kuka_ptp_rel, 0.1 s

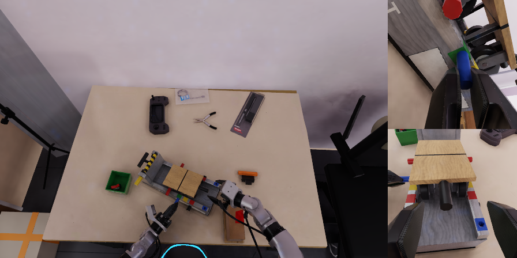R joints -73 -83 72 -9 78 8 28, 325 -83 157, 42 79 -45, 89 -46 2, 63. L joints -6 45 -35 -17 -102 -8 -7, 278 68 65, 82 -57 -8, -13 -32 94, 12. Camera 67 -24 1099, 48 3 -88, 5 -100 -1

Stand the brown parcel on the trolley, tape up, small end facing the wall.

R: PTP_REL {A1 2.92, A2 -3.41, A3 -0.23, A4 -4.24, A5 1.60, A6 -4.18, A7 -4.01}
R: GRIP(78.2)
L: GRIP(0.0)
